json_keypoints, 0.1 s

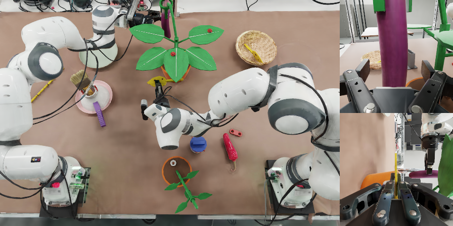R 408 88 147, 96 17 -21, 22 -1 98, 4. L 665 53 242, -21 -98 -1, -98 21 -2, 75. Camera -84 17 1053, 35 1 -94, 0 -100 -1
{"right": {"points": [292.6, 67.4, 171.9, 405.5, 88.2, 134.8, 410.6, 88.0, 158.2]}, "left": {"points": [690.2, 170.2, 243.2, 618.6, 62.7, 240.9, 711.9, 42.9, 243.2]}}

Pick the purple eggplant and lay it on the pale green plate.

{"right": {"points": [265.5, 19.6, 194.1, 378.7, 36.3, 156.4, 383.5, 35.6, 176.1]}, "left": {"points": [694.1, 164.7, 238.1, 621.7, 57.8, 237.6, 714.5, 37.3, 237.5]}}
